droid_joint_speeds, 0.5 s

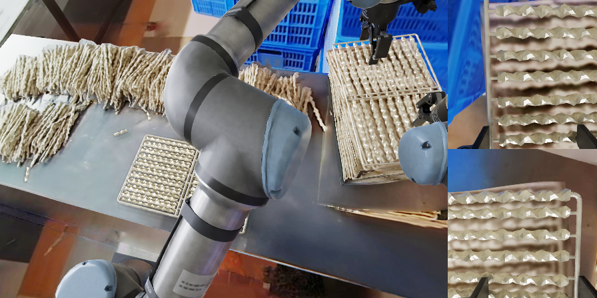R joints -70 -84 -124 -57 88 95, 446 -299 146, 9 -1 -100, -97 -24 -9, 87. L joints -114 -144 -36 -89 84 52, 705 -183 149, -2 -10 -100, -97 -24 5, 88. Camera 73 0 757, 41 20 -89, 22 -97 -11

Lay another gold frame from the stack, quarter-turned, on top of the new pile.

[0.06, 0.03, -0.02, -0.01, 0.02, -0.04, 0.01, 0.05, 0.19, -0.36, 0.17, -0.01, -0.05, 0.00]
